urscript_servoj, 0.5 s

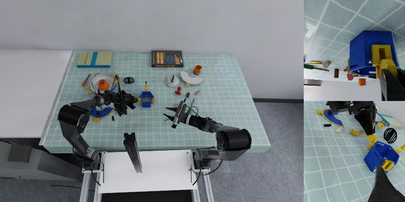R joints 4 78 -14 -67 -56 7, 231 -111 155, 51 80 -30, 84 -39 38, 31. L joints -21 98 -51 -71 27 -81, 347 79 95, 37 -60 -71, 85 53 0, 9. Camera -194 -8 968, 52 -2 -85, -1 -100 2
servoj([0.0763, 1.3696, -0.2456, -1.1724, -0.9788, 0.1222]) # right
rq_move(176) # right
servoj([-0.3711, 1.7081, -0.8896, -1.2452, 0.4703, -1.4153]) # left
rq_move(232) # left

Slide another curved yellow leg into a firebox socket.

rq_move(175) # right
servoj([-0.3672, 1.7414, -0.8683, -1.3474, 0.4596, -1.2980]) # left
rq_move(255) # left
